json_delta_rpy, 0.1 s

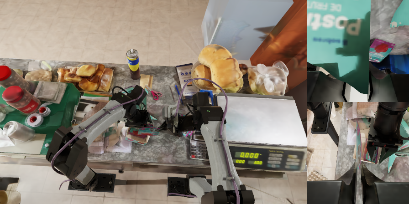R 206 -72 226, -4 93 -38, 100 3 -2, 6. L 257 -22 106, -6 -31 -95, 99 -14 -2, 22. Camera 7 -45 894, 43 1 -90, 5 -100 1

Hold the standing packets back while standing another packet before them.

{"right": {"position": {"x": 0.0, "y": 0.0, "z": 0.3}, "grip": 0.00}, "left": {"position": {"x": -0.3, "y": -1.4, "z": 0.0}, "rotation": {"roll": 0.0, "pitch": 0.0, "yaw": -0.3}}}
